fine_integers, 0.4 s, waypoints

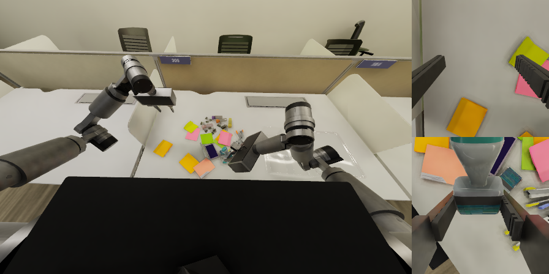R 359 -103 131, 21 37 -90, 80 -60 -6, 37. L 615 232 171, 33 0 -94, 0 -100 0, 68. Base. Head 0 58. Camera 145 0 637, 54 1 -84, 2 -100 0
35884,-10313,13097,-25571,-12528,-5292,3663,61550,23164,17075,30947,-64,5322,6781,0,0,0,1,10108

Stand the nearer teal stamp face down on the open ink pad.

42284,-3711,10172,-21883,-11410,-9841,2545,61536,23186,17066,30950,-64,5322,6823,0,-1,-1,1,10081
